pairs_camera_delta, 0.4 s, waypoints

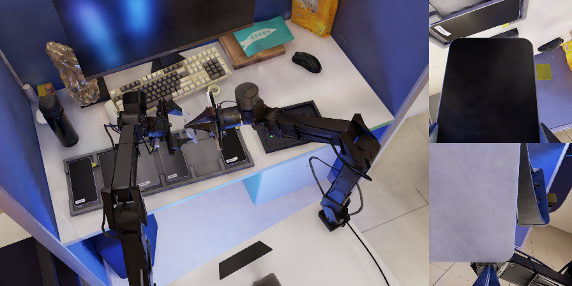R -72 -47 1134, -98 20 6, 18 96 -20, 0. L -79 -48 1226, 77 -1 63, -18 -96 20, 76. Camera 1209, -1 -52 -86

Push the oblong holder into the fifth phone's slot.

R: position x=+0 y=+0 z=+5 rotation rx=+0.2 ry=+1.1 rz=-0.1 | L: position x=+0 y=+0 z=+0 rotation rx=+0.3 ry=-0.1 rz=+0.2 grip=-14
